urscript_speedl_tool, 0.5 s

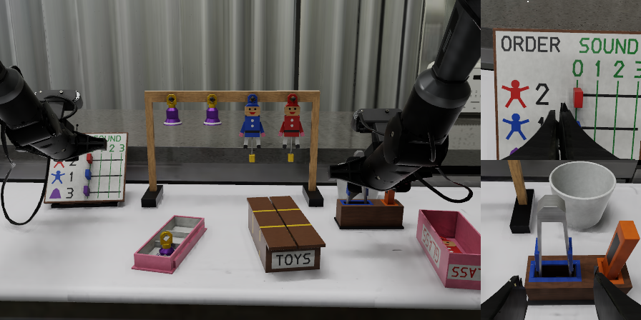R 214 227 723, -1 52 86, 100 0 1, 50. L -329 205 852, -7 43 90, 100 0 8, 0. Camera 323, 0 25 97, 100 0 0

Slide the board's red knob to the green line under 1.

speedl(in_tool([0.000, 0.000, 0.000, 0.00, 0.00, 0.00]), a=5) # right
rq_move(126) # right
speedl(in_tool([0.004, -0.002, 0.085, 0.00, 0.00, 0.00]), a=5) # left
rq_move(254) # left
